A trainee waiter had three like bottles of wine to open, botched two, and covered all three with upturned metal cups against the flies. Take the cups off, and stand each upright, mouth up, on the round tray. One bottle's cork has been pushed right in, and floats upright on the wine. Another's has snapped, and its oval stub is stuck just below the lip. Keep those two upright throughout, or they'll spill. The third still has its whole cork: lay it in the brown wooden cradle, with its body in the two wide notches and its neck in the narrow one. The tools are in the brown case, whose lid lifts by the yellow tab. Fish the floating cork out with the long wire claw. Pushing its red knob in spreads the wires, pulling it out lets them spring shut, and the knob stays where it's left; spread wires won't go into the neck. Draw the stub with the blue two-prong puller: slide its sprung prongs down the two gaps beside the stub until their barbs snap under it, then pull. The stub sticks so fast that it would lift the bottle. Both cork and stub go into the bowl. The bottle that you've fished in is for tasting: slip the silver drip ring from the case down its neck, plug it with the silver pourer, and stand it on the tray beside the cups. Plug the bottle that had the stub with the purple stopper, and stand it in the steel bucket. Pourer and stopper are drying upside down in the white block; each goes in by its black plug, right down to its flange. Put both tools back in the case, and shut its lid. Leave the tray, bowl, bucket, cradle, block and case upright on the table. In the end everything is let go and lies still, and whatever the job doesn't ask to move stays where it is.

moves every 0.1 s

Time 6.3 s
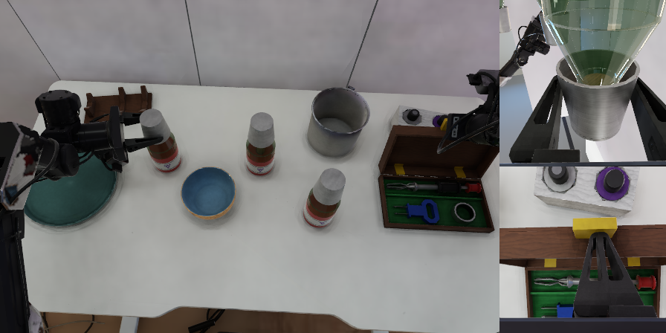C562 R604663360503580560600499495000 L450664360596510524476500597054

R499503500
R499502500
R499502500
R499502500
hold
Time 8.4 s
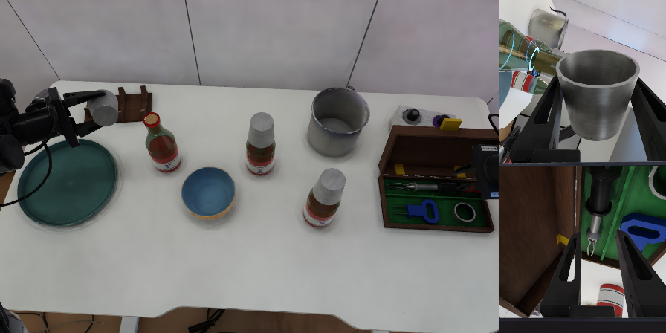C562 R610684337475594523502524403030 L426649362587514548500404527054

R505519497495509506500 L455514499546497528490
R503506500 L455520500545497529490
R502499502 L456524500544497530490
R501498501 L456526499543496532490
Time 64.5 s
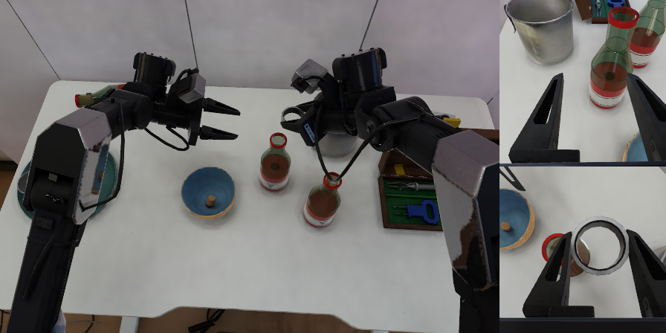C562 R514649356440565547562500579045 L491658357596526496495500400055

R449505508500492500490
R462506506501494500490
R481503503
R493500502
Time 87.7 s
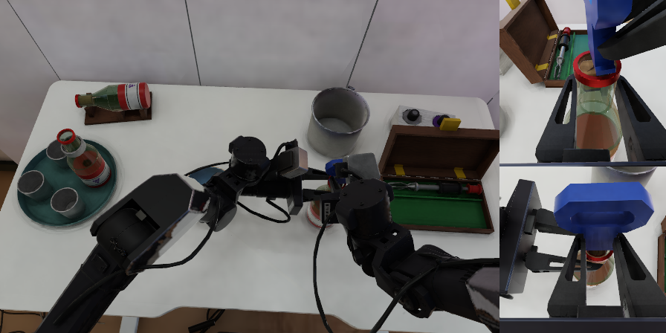C562 R538651323493551586599494512023 L540661324599511499499503400032

R495461506507500504490 L497514503497499503490
R494456507508500505490 L496513504497498503490
R494451508510500506490 L495514505497498503490
R493454508511500507490 L494508505497497504490
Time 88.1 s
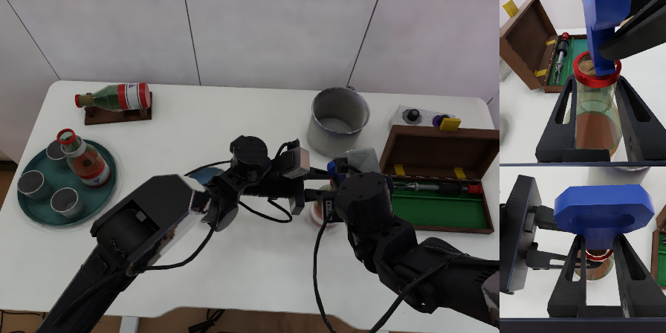C562 R538649323494555584599492512023 L541659323600509499498504400032

R493458509512500507490 L493502506496497504490
R493461509512500507490 L493506506496497504490
R493464508511500507490 L494509505497498503490
R497481503505500503490 L497498503
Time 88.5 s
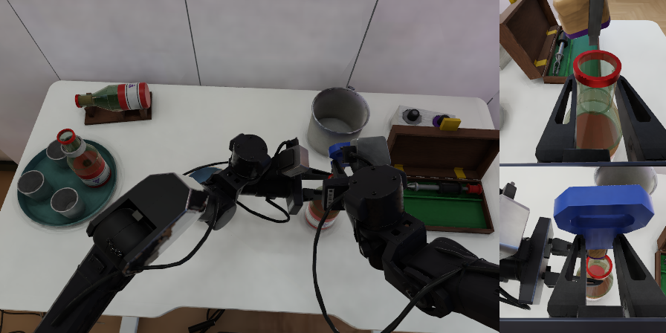C562 R537638325491544589599498511023 L539661324599513500500500400032

R500495501 L498498503
R500497501 L498498502
R500498501 L498498503
L498498502
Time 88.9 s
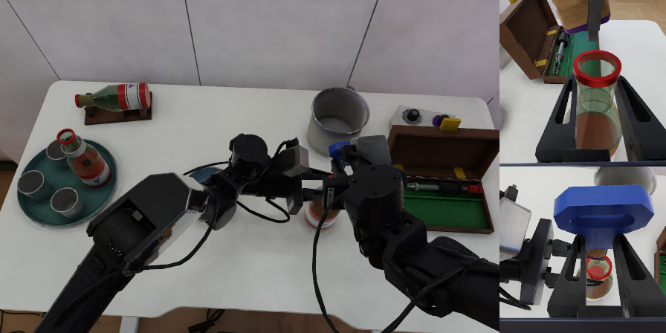C562 R536638325491544589599498511023 L539661324599513500500500400032

L498498502
L498498502
L498499502
L499499502
L499499502
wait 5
L501499500500500500523
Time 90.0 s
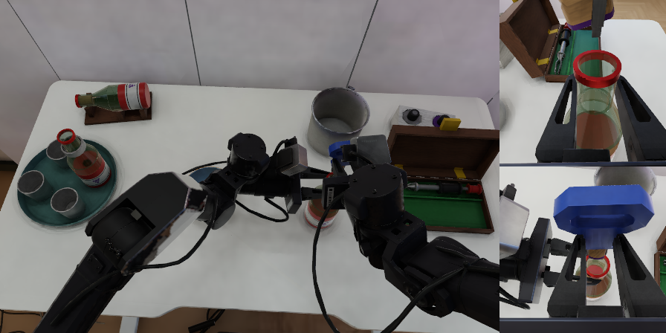C562 R536638325491544589599498511023 L539662325599514501501500400033

L501499500500500500523
L501498499500501500518
L502494497
L503494497
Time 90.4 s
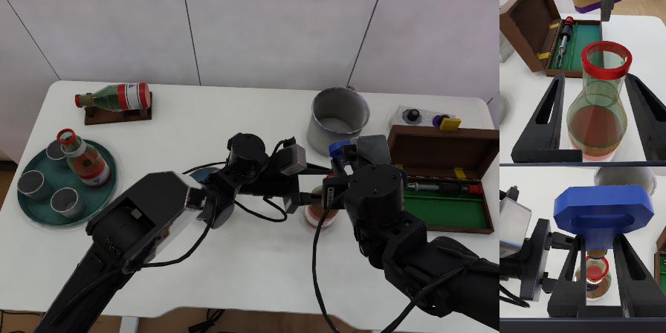C562 R536638325491544589599498511023 L538663326599515501502498400053

L502495497
L502496498
L501498499
hold
L485499499
L469500499
L459504502501501506500
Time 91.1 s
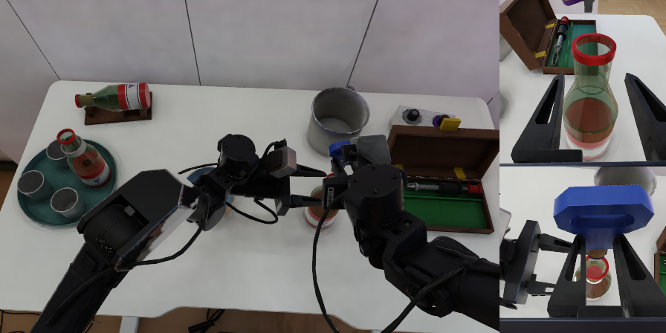C562 R536638325491544589599498511023 L532663324599516499499500400053

L457509506501502511500
L455511507500504513493
L452514508500504514493
R495497500500498501490 L450516510500503513481
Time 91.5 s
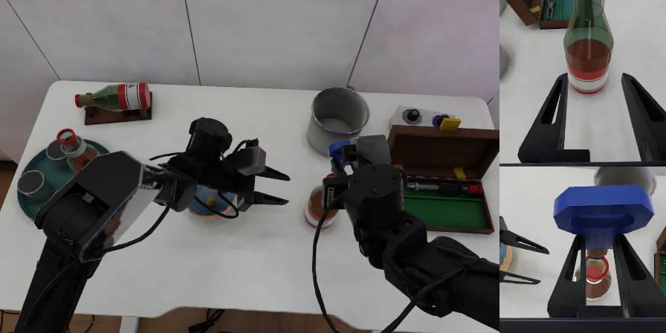C562 R536638325491544589599498511023 L514670326594534492491502400043

R491493501500496501490 L452514511500503512485
R476500502499488502490 L453514511500503511479
R463509503499482502490 L454515511500503511485
R450522505499475502490 L453517511500503511481
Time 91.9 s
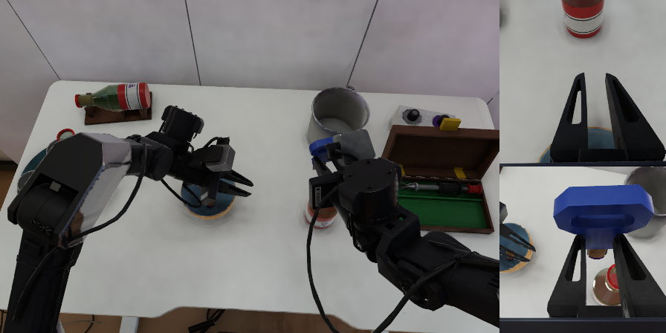C562 R525638326472544586595500531023 L496675329587548487483504402016

R440530506499469503490 L452518511500503512487
R439536506500466503490 L448523511499503515488
R440539506501466503490 L446523512500504516495
R444541508503467505490 L455518510500504514500
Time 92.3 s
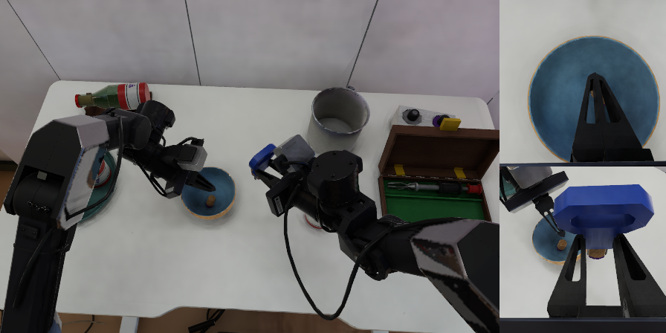C562 R500650328432539562568503573023 L476683332574565482475502403000

R446544509505467505490 L465514508500503512500
R452548510506470505490 L482507504500502506500
R455549510506472506490 L495502502
R472544507504482504490
